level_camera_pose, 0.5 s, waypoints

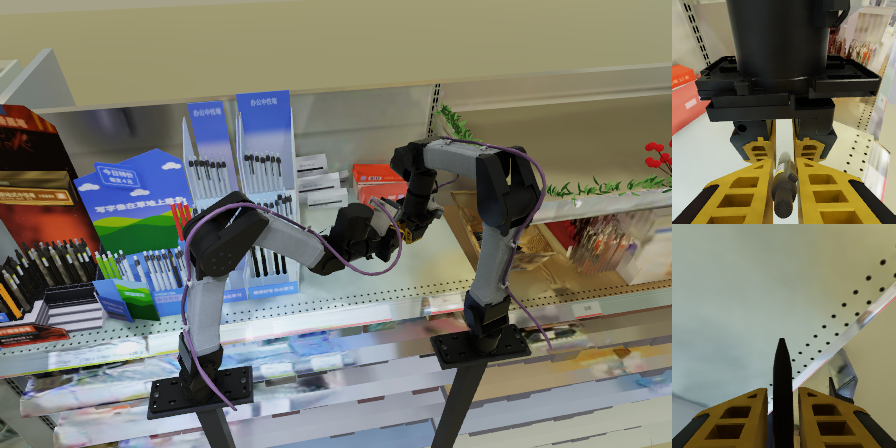R 178 753 815, -14 98 -13, 67 -1 -74, 14. L 144 703 784, 71 28 65, 68 0 -73, 9. Camera 1004, 0 66 76, 100 0 0
R544688454486598487567499426014 L536676446571528565568500427009

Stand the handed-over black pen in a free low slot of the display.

R545685455487598487568499426022 L534674444571526566568500427000
